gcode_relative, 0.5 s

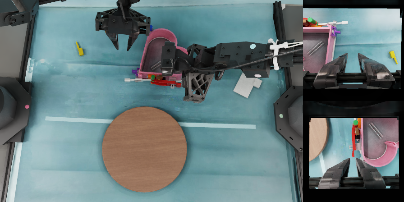R 88 -83 79, 6 28 -96, 100 -8 4, 14. L 194 100 73, -49 5 -87, 4 100 4, 26. Camera -184 37 815, 27 -3 -96, 2 -100 4

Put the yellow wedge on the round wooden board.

T1 G91 G1 X0.0 Y0.0 Z0.0 A0.0 B0.0 C0.0 S13.2
T2 G91 G1 X0.8 Y51.7 Z-8.5 A0.0 B-11.7 C6.7 S26.5
